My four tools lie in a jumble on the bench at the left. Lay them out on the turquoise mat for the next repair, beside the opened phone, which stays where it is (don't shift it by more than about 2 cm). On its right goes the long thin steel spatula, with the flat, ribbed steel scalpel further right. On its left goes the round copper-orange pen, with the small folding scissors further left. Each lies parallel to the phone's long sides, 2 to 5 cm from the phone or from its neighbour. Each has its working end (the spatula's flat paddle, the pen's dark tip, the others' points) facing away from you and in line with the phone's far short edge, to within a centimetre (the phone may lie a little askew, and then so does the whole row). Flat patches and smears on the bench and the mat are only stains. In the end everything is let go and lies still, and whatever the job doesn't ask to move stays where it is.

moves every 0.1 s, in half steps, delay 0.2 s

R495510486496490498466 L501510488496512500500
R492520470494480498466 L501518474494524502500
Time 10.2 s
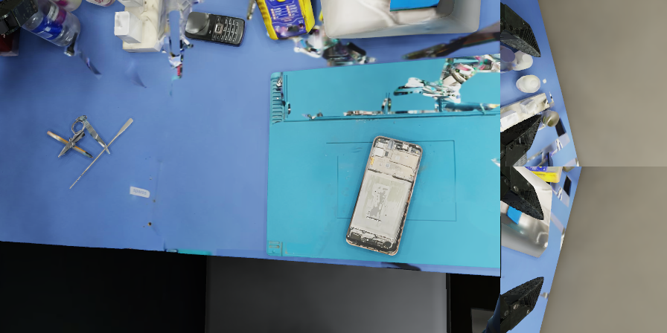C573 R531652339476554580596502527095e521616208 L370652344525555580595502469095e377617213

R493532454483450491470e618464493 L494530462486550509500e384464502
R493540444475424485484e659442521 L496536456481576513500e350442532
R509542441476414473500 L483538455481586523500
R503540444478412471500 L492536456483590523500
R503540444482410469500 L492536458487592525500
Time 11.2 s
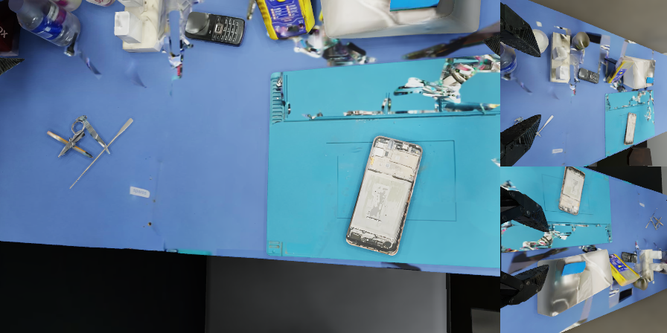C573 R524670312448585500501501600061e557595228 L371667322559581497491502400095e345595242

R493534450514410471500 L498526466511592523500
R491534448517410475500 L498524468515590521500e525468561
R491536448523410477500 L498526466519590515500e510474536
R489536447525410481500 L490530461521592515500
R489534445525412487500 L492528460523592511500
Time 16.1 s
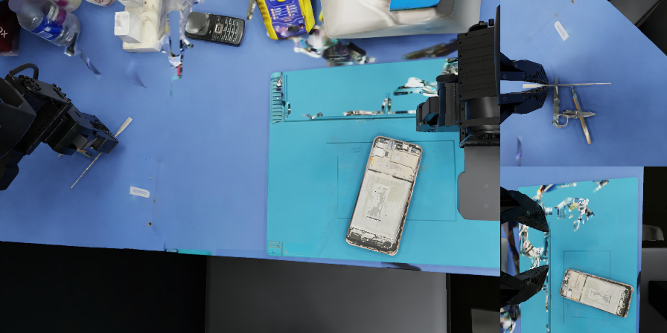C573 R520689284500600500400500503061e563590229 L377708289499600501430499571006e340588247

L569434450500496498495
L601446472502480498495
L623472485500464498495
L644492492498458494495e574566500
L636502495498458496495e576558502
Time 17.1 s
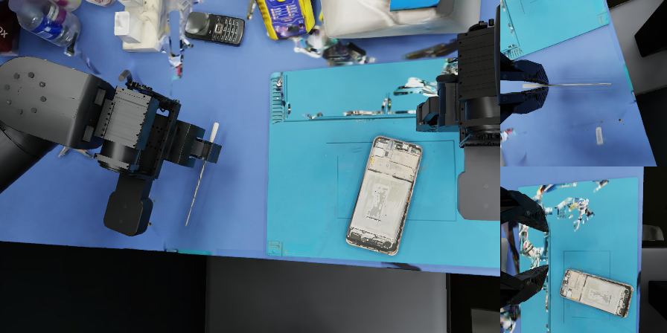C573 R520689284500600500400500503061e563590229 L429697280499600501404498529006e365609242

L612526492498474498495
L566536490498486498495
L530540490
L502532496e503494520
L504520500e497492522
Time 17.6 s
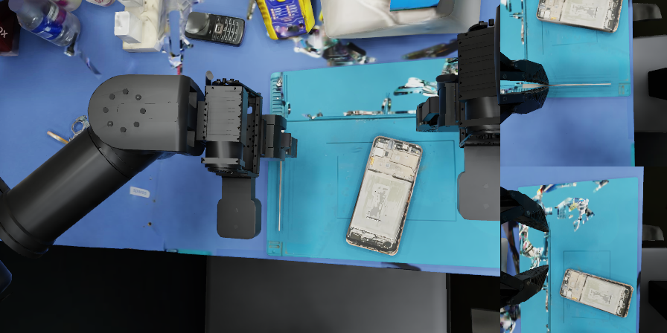C573 R520689284500600500400500503061e563590229 L454703279500600500400500505006e385615240

L498508506502502502514
L498502502500502502514
L500498502500500500511
L502498502500500500505
hold
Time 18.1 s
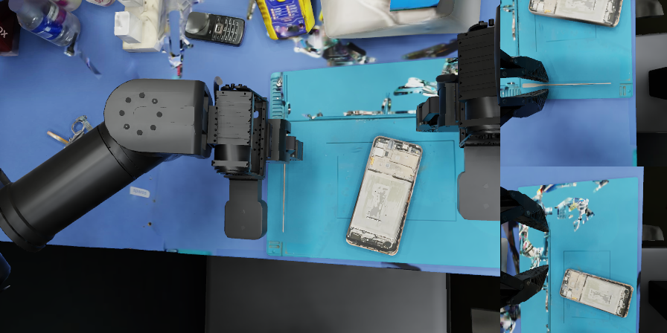C573 R520689284500600500400500502061e563590229 L454707279500600500400500505015e385614242

hold
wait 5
R492500498500500500490 L500482500
R484502497500500500490 L498464500
R462504494500500502492 L462456504502478498532
R445506489 L424460506502456498532
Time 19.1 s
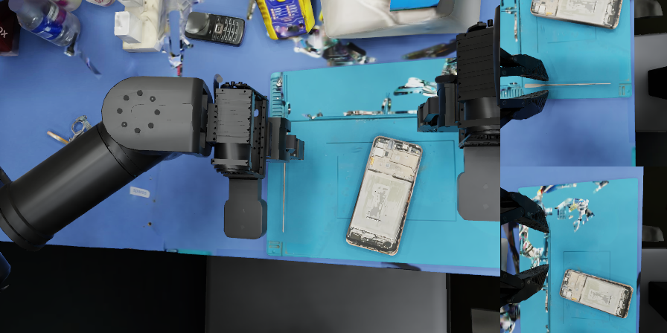C573 R520689284501600500400501502056e562590229 L454704279499600500400499505018e384614241

R425508484 L396480506500430500524e420500432
R415508483 L390494506498414500509e432498422
R407508481 L382504503498412500500
R407508481 L382506503500410498500
R405510481 L382506503500410500500
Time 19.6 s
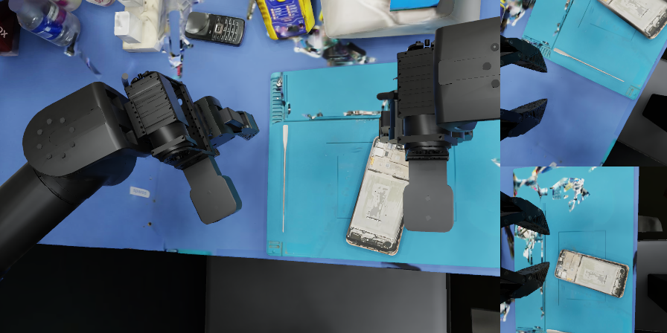C573 R505691281501600500400501503051e556596229 L433697283500600501413500451049e370615228

R405508481 L382504505498410500500
R405508481 L384504506498410498500
R407510481 L384504506500410500500
R407512481 L384504506500410500500
R409514481 L386504508500410500500
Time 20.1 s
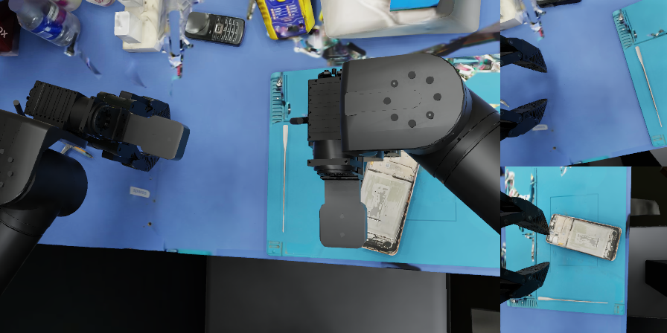C573 R483693277501600501400501502051e544605229 L402698286500600500478500403049e367614211

R409516481 L380504511500408500500
R411516483 L382504510500408500500e513506517
R425514486 L390502512500418500500e500504532
R435512490 L397498520502430502500
R456510494 L423498516502456502500
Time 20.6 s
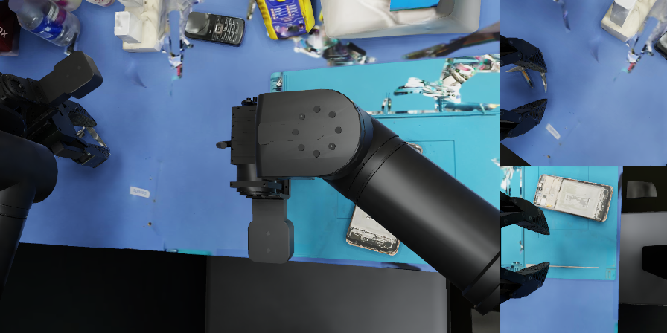C573 R463698272500600500400500502051e530612230 L373700287501600499557499418049e372616209

R468506498 L447500511500480500500
R484502503 L472500506500494500500e478494509
R492498502 L484498503e480494503
R496498504 L496498500
R496498504
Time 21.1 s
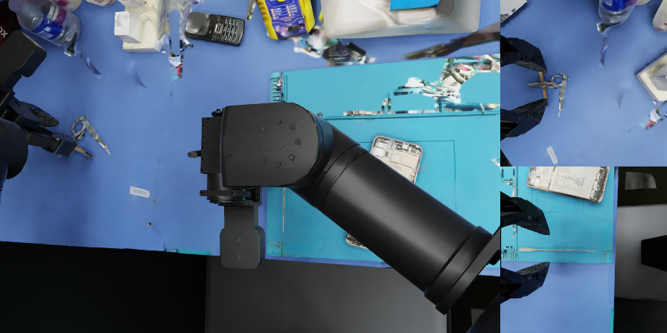C573 R455700271500600500400500502051e523614230 L359700290501600500577499437049e371616214

R496498504
R496498504
R496498504
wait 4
R498512504500500500466 L487500487500502500472
R498526506500502500466 L476502473500504500472
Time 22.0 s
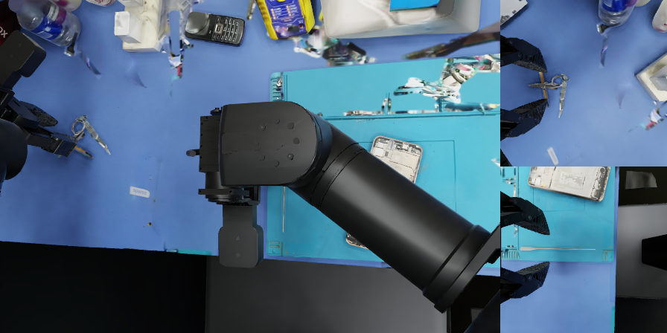C573 R454699271500600500400500502051e523614230 L359699290500600500577500436049e370616214

R500528504500502500475 L468502466500504502479
R500526500500500500491 L470502466500504500492
R500520500 L483520479
R500514500 L490536493
R500508502e505496514 L502530496e496500508
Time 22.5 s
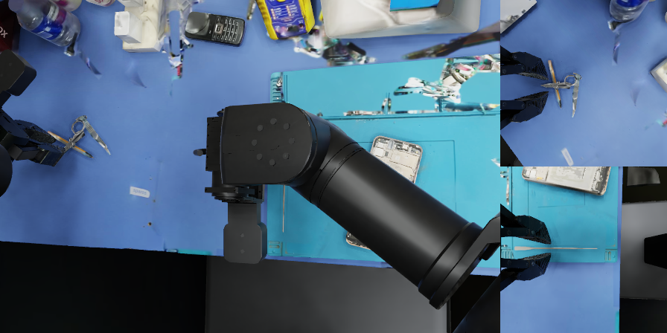C573 R454705272500600500400500503018e522614231 L353700284500600501575500434023e367614208

R500506500e507494514 L502516502e490498509
R506504502 L498506502
R506502500 L500504502
R504502500500500500483 L500502502500500500478
R502502500500500500483 L500502502500500500478
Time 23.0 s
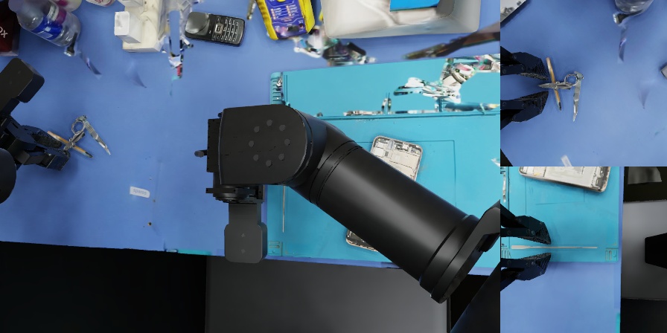C573 R454707272500600500400500503017e522613233 L353705283500600500575500434022e367614208

R498502500500500500490 L500502502500500500486
R500500498 L500500502500500500492
L500500502500500500492
L502502502500500500492
L502502502
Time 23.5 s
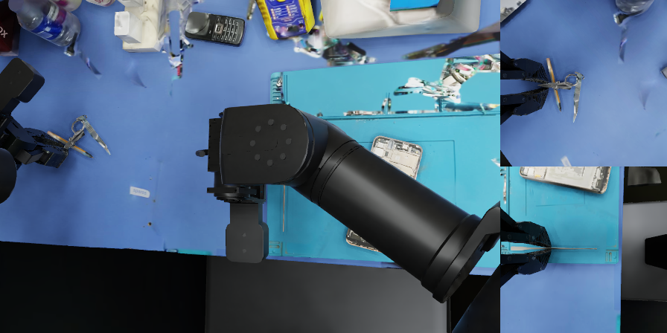C573 R454707272500600500400500503005e523613233 L353706283500600500575500434009e366614208

L500500500
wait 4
R502482500 L502482500
R502464500 L502462500
R540458494500504502497 L540452506500520500492
R579460484500508502497 L580454506500542500492
R617480476500512498497 L614478504500570500492
R625494471500516498497 L622496503500590500492
R630502469498516498497 L626504499498596500492
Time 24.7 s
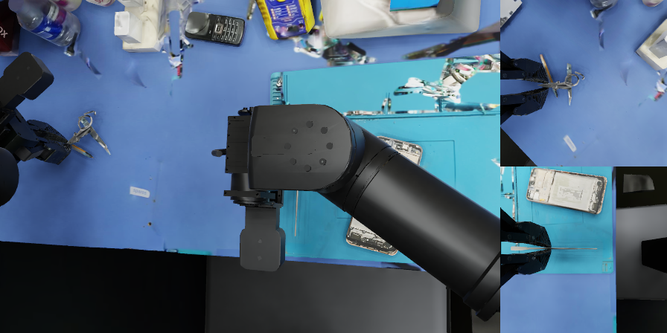C573 R464698270499600501400499507005e533610228 L363696285500600500559500419009e363612207

R630502467498516498497 L622504503500594500492
R632504469500516496497 L625504507500594498492
R632504467500516498497 L625502509502596500492
R616514470498512498497 L621502511502596502492
R603524472498508496497 L621502511500594500492
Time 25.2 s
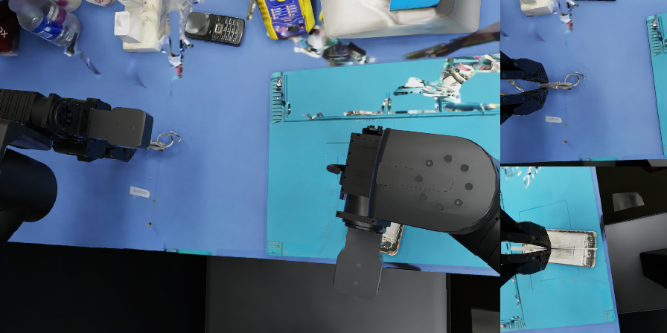C573 R495698264499600501402498522005e555599217 L396697285500600500477500403009e357610213

R559532483 L619502515500594500492
R530538490 L623502515502594500492
R504528496 L623500517502594500492
R496518498 L623500519502594500492
R496508504500500500514 L623500521504594500492
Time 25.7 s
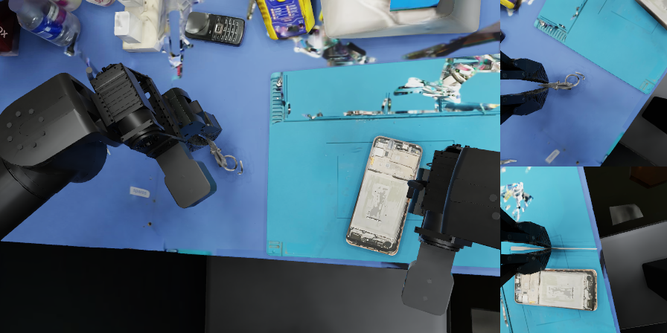C573 R512704259500600500404500527005e563591213 L428699285500600499410499456009e365611234

R496504502500500500514 L623500519502594500492
R496500502500500502511 L613498518502584502492
R496500502500500502505 L605498522504576502492
R500500502 L577500516502546502492
R500500502 L551496517502518504492
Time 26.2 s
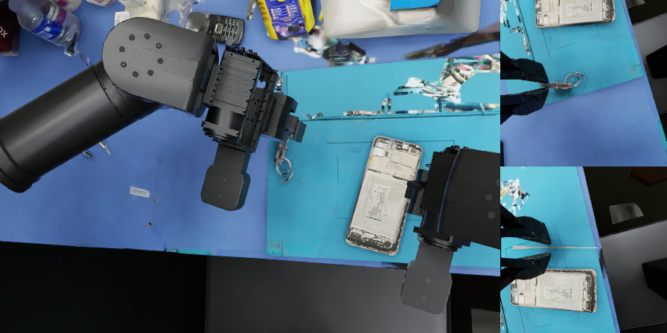C573 R512706259500600500404500527017e562592213 L460700286501600499407501537009e389606259

L521500509e527482519
L508498504e505490512
L496500506
L496500504
L498500504
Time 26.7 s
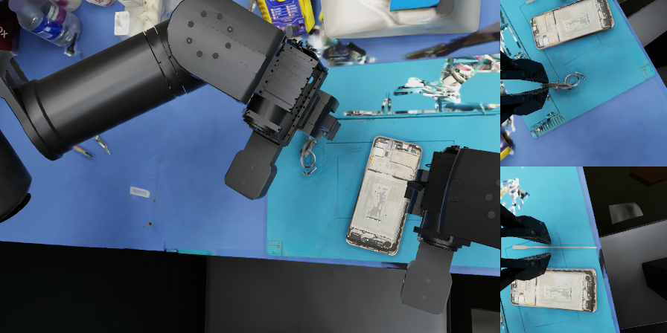C573 R512706259500600500404500527018e562592213 L469700288500600500414500551009e403600266

hold
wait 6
L500512498
L498524498
L496528496
L496528494
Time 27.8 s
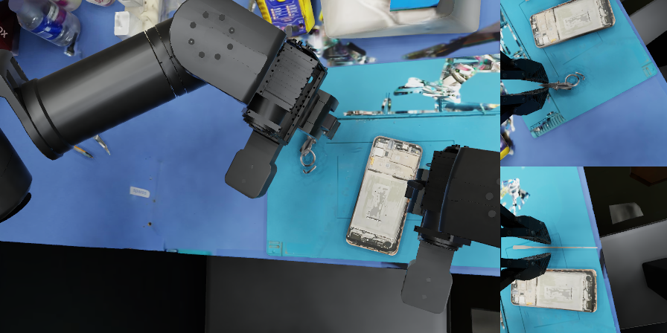C573 R512706259500600500404500527018e562592213 L469701289500600500414500551009e403600266

L498522494
L498514498
L496508498500500500514
L496504498500500500514e500504494
L498502498500500500511e500506492
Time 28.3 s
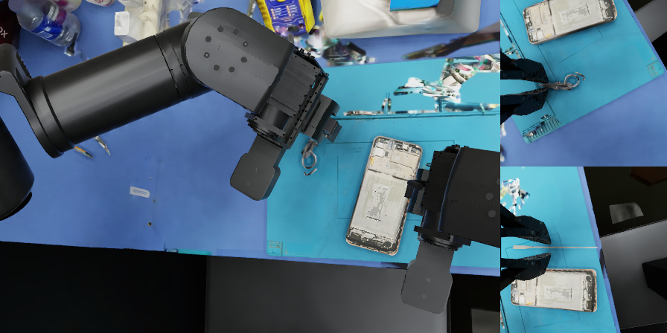C573 R512706259500600500404500527018e562592213 L469706288500600500414500550009e404599267

L502502494498498500505
L500502496
hold
hold
hold
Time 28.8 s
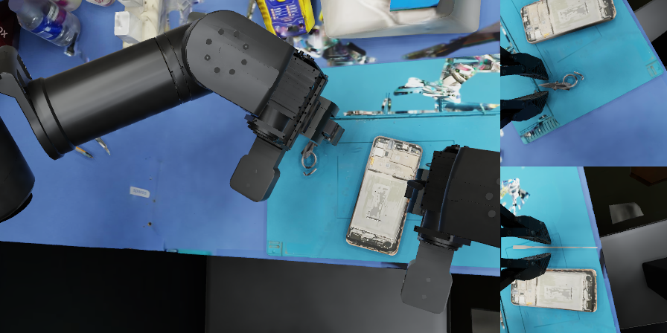C573 R512706259500600500404500527018e562592213 L469707288500600500413500550021e404600267

hold
hold
hold
R500484500 L498478500500500500529
R500468500 L496456500500500500529
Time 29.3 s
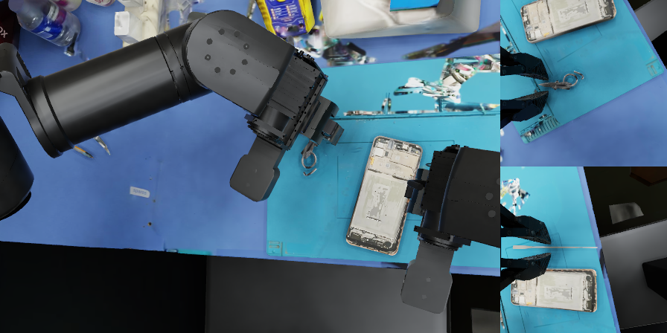C573 R512706259500600500404500527018e563591213 L468707288500600500413500550021e403599267

R514436507500500498540 L450454505498486500521
R525410513500500498540 L404460505496470500508
R548420539502498498540 L368484503494458502500
R567442554502498498535 L366496499492452500500
R561468555504500498523 L360504500490450501500
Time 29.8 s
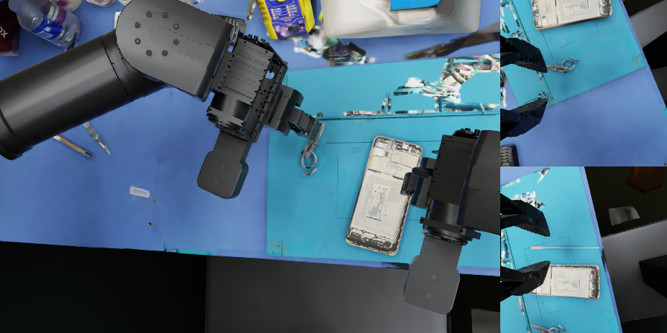C573 R514692262499600499404499527052e568585214 L455698289498600498407499537049e387601265

R548488543502500496513 L360504502492450500500
R525498517 L360504502492450500500
R511498509 L360504500490450501500
L358504502492450500500
L358502504492450498500
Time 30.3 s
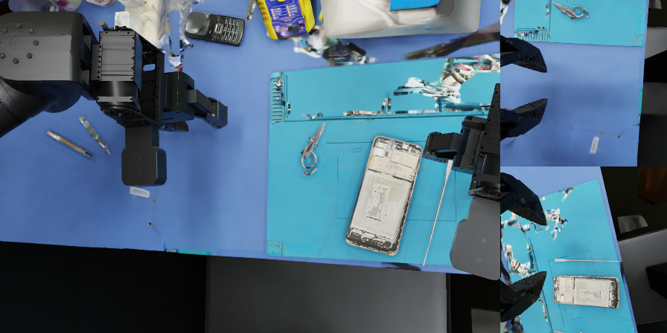C573 R524686271500600500404500527080e572579218 L419698290501599490400500492049e358599254

L356504502492450498500
L352504506492450498500
L358504502492454498500
L362504504494456500500
L398504500496472500500
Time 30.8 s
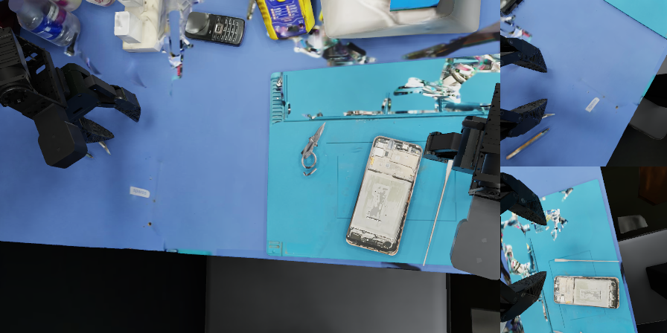C573 R524686271500600500404500527080e572579218 L384699292510598485414501449049e340590244

L428504498498488500500
L470500498
L486498501
hold
hold
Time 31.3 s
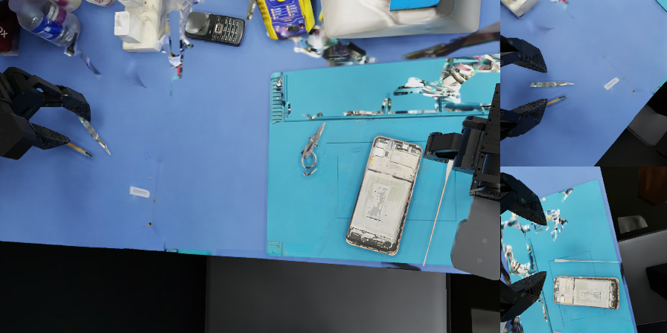C573 R524686271500600500404500527080e572579218 L365700292513598484424500435049e335585241

L500514504500500500474
L500532504500500500474
L500536500500500500480
L500530496498500500493
L500520498
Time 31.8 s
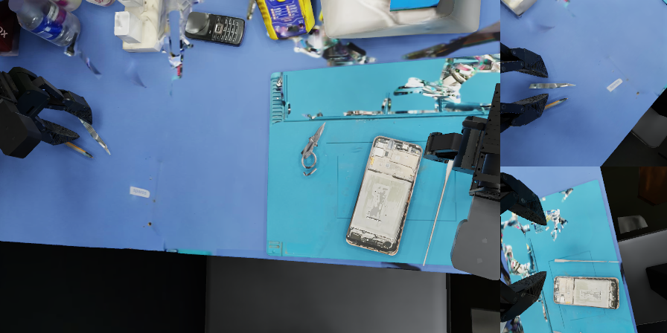C573 R524686271500600500404500527080e572579218 L365703293514598485424501435028e336587242

L500514500
L500510500
L500508498
L500504498500500500491
L500502498500500500491
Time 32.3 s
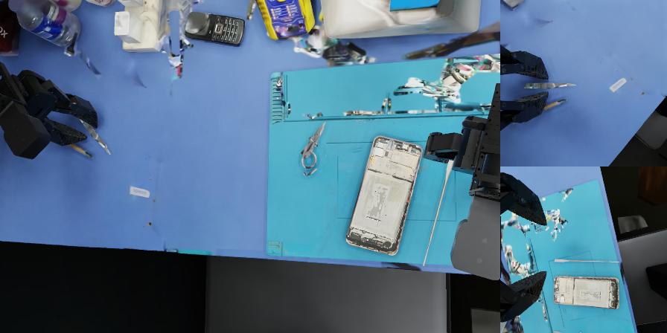C573 R524686271500600500404500527080e572579218 L365708292514598484424500435025e339589244

L500502498500500502489
L500504498500500500493
L500504496500500500483
L500504496500500500486
L502504496500500500490
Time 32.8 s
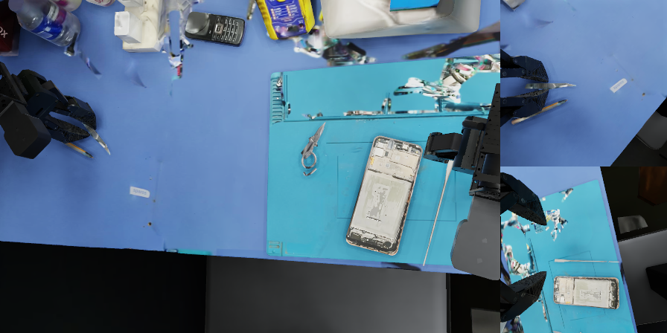C573 R524686271500600500404500527080e572579218 L365708293514598484424500435013e339589244

L502504496500500500490
L502504496500500500490
L502504496
L502504496
L502504496
L502504496
L502504496
L502504496
L502504496
L502504496
L502504496
L502504496
L502504496
L502504496
L502504496
L502486496
L502466496
L529448488500480502490
L559440481500458502490
L592464463498444496490
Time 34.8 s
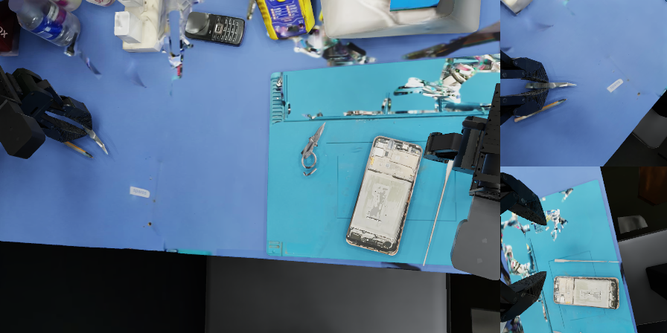C573 R524686271500600500404500527080e572579218 L366703293514598485427500432011e337587242

L564488466498458498490
L570498462498454498490
L549498479500458500490
L578500466498452496490
L553500479498458500490
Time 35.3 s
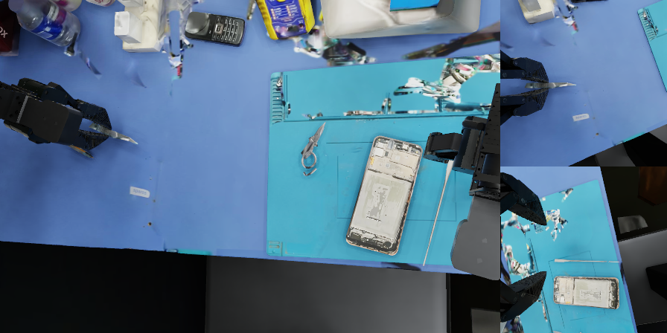C573 R524686271500600500404500527080e572579218 L383696288518598493464500407011e332587230

L582498465498452496490
L551500481500460500490
L588500465500450494490e560566457
L595502471500418500490e605594442
L635500448498410492490
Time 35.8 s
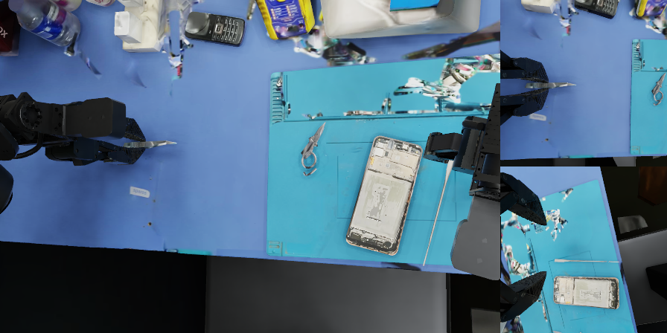C573 R524686271500600500404500527080e572579218 L397696284519598502507501400011e342597223

L632498455500410494490
L626498455498408494490
L627500451496406494490
L611504438497422484490
L570510454490444497490
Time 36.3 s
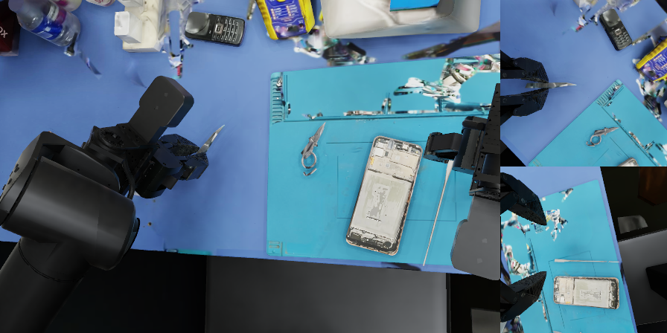C573 R524686271500600500404500527080e572579218 L426695278511597520578504438011e381617205

L569502474494424506490e491504513
L597508475496416504490e489506517
L606518460492404502490
L573532448484412505490e489506523
L539550436476430507490e482508529
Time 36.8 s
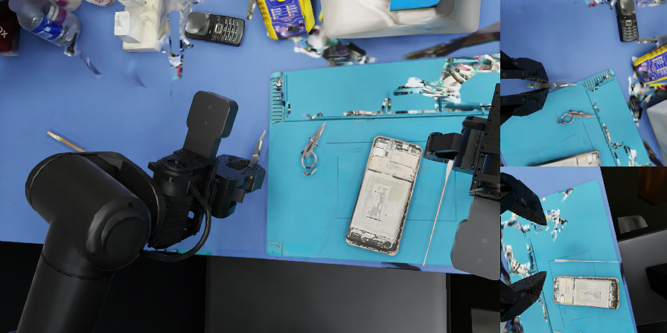C573 R524686271500600500404500527080e572579218 L445699274511596527593500464011e397617198

L503556438474452509490e476508531
L488544461484480507490
L494518492498498504514
L502502500502502500514
L502502500500502500512e492502506
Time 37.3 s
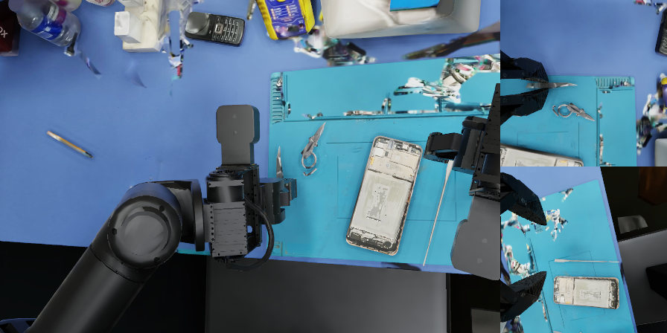C573 R524686271500600500404500527080e572579218 L452707267500598521600500498011e394618202

L500500500500500500505
hold
hold
hold
hold
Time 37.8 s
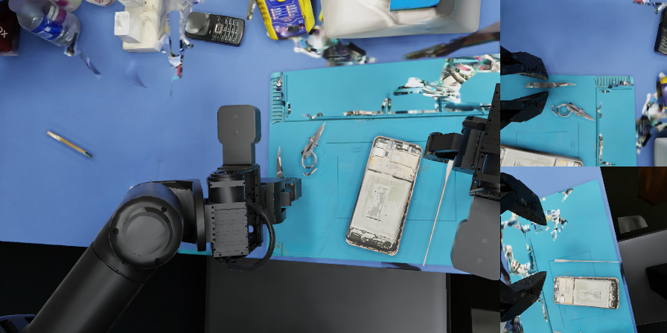C573 R524686271500600500404500527080e572579218 L452707267500598521600500498023e393618203

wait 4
R496500500500500500470 L498482500
R492502500500500500470 L498462500
R482502499500500502476 L470458508498530500527
R476502499502500502491 L445462513498562500527e402502574
R468504500 L424476534502578502520e380494615
R462506496498498500500 L430488536502590504508
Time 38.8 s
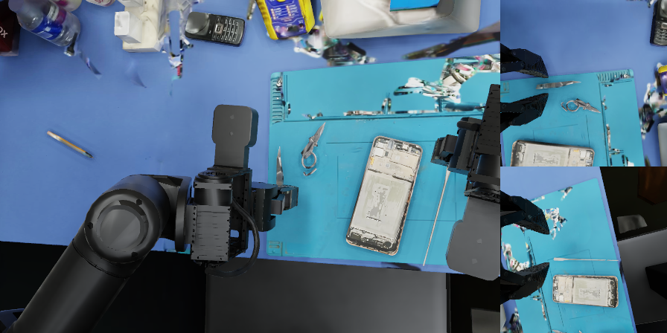C573 R523686271500600500404500527052e571580218 L450700265505598518598498482036e387617207

R452506497498496502500 L436492532502594504500
R448506501500494502500 L436492534504594506500
R444506497500494502500 L432494532504594506500
R438506497502494502500 L434496530502594506500e428386654
R438506499502494502500 L428496530504598508500e447376637
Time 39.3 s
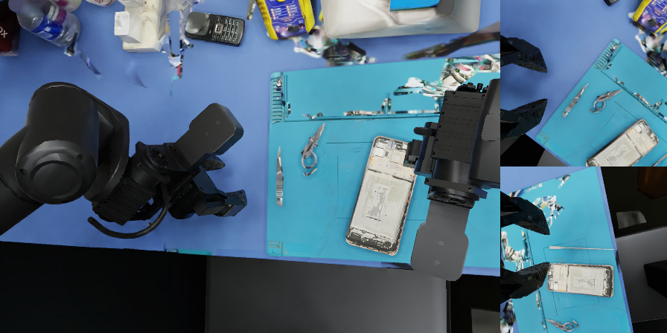C573 R513687270501600500403501524051e567587218 L434699268516598507554498416050e361607238

R438506497500494502500 L423496528506600508500
R440506499 L421496522504596508500
R440506499500496502500 L421498520504594508500
R440506499500494502500 L423500524504594508500
R440506499500494502500 L421502524505592510500
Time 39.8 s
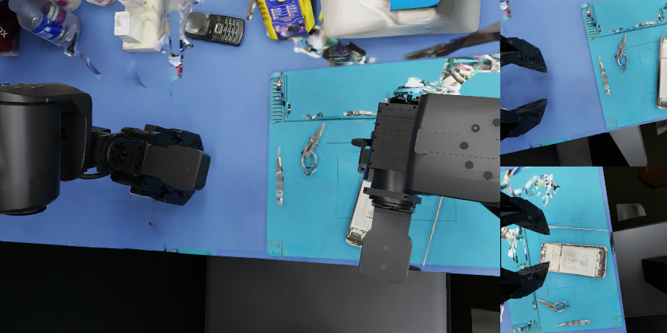C573 R499689269501600500402501519051e559595220 L419698272515599495468500405050e350581266

R440506499500494502500 L425500528506592508500e499440526
R440506499500494502500 L427500526506590506500e501450520
R440508499500494502500 L427502524504588504500
R442508497500494502500 L429500526506590504500
R442508497500494502500 L430498530508590504500
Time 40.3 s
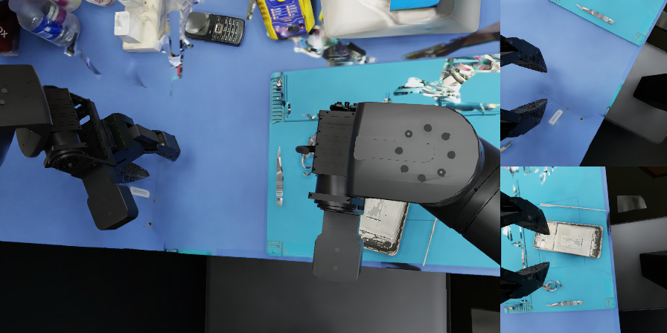C573 R486691269501600500401501514051e551602222 L403699275505599490407501464050e350564276

R442508497500494502500 L431500524506590502500
R440510497500494502500 L433500526504592502500e521472519
R440510497500494500500 L433498524504592502500e515478513
R442512497500494500500 L439498523506590500500
R442512499500494502500 L437498521504590500500
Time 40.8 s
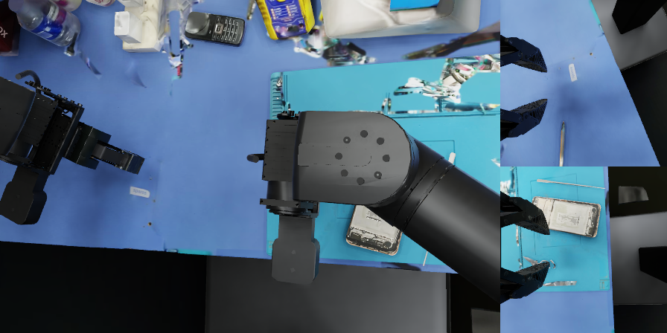C573 R472693268500600500400500509051e541608225 L386699279498600494413501549050e356555282

R446512499 L439498515502590500500
R446512499500494502500 L437498516502590498500e484486493
R452512499 L439498513500588498500e469490486
R458512498 L437500514502588498500
R466510498500498500500 L441500513500586496500
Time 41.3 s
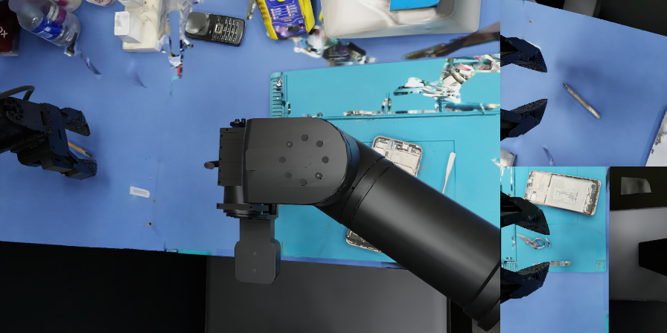C573 R460697267500600500400500504051e531612228 L371700283497600499482500598050e358550284

R472508500 L431498514498582498500
R478504501 L437498520500552502500e469496482
R484502501 L447498515502520502500
R490502501 L479498513502506498500
R494500500 L490498509
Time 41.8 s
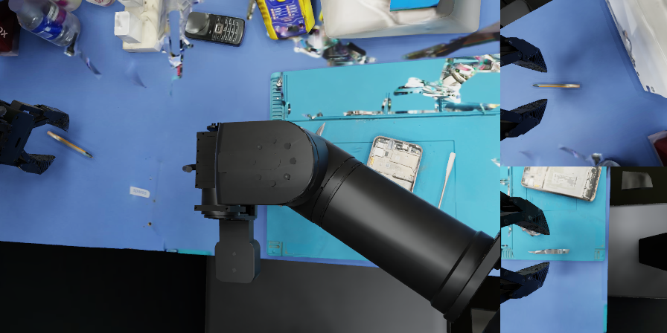C573 R453699267500600500400500503051e525613230 L356700286499600499546501589050e354548282

Re502498508 L498498506
Re502498508 L500498506
L500498506
L500498506
L500498506
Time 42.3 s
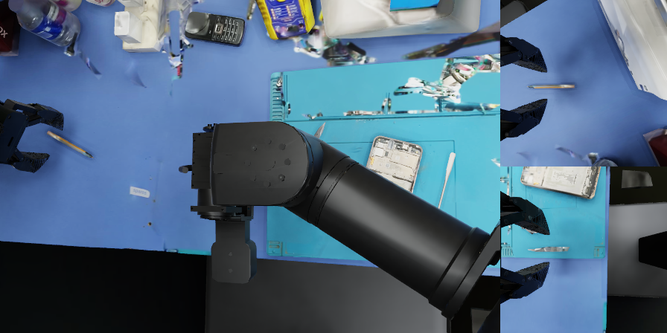C573 R452699267500600500400500503051e525613231 L354700286500600500547500588050e352548280

L500498506
L500500504
hold
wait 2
R500510506500500500473 L502514500500500500471
R499518510500498500473 L502528500500498500471
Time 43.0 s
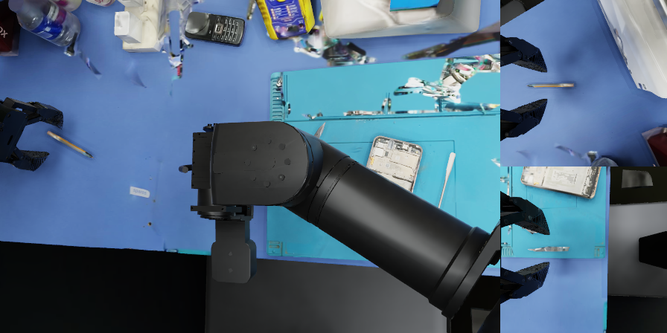C573 R452699267500600500400500503051e525613231 L354700287500600500547500588050e352548280

R498530508500498500480 L504522498500498500478e477524481
R496536504500500500493 L504508498500500500492e467512476
R500528498 L504502500
R498516498 L506502498
R496508500 L504512496e479516479
